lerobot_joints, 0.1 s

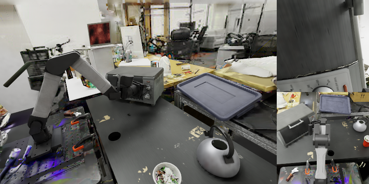R joints -7 123 66 41 -42 -87, 575 6 141, 80 57 -21, 30 -8 95, 33. Camera 208 -643 475, 39 82 -43, 88 -47 -10
{"j1.pos": -7.4, "j2.pos": 123.1, "j3.pos": 66.4, "j4.pos": 40.8, "j5.pos": -41.8, "j6.pos": -87.3, "grip.pos": 45}

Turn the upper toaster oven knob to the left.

{"j1.pos": -8.1, "j2.pos": 122.4, "j3.pos": 65.8, "j4.pos": 40.5, "j5.pos": -43.3, "j6.pos": -87.4, "grip.pos": 45}
